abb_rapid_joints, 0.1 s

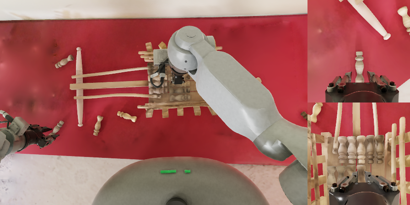R joints -20 86 -28 48 -35 -31 -65, 485 17 63, -1 14 -99, 100 4 0, 15. L joints 71 -42 -17 -69 -1 31 42, 282 480 13, 11 -9 -99, -60 -80 1, 37. Camera 301 -5 903, 11 11 -99, 1 -99 -11
T_ROB_R: MoveAbsJ [-19.7,86.2,-27.6,47.9,-35.4,-30.8,-64.9], vmax, fine, tool0;
T_ROB_R: g_MoveTo 15.3;
T_ROB_L: MoveAbsJ [70.9,-41.8,-17.0,-69.2,-1.0,30.7,41.8], vmax, fine, tool0;
T_ROB_L: g_MoveTo 37.0;

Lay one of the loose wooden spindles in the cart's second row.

T_ROB_R: MoveAbsJ [-19.6,86.2,-27.6,47.8,-35.3,-30.8,-64.9], vmax, fine, tool0;
T_ROB_R: g_MoveTo 0.0;
T_ROB_L: MoveAbsJ [70.9,-41.9,-17.0,-69.2,-0.9,30.7,41.7], vmax, fine, tool0;
T_ROB_L: g_MoveTo 31.9;
